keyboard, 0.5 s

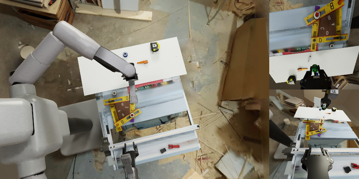R -31 1028 -131, -11 61 78, 98 -7 19, 41. L -27 1027 273, -2 98 18, -99 0 -12, 26. Camera 1135, 0 98 19, 100 0 0

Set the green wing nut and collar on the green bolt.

L> d6 f30 s100 q16 x26
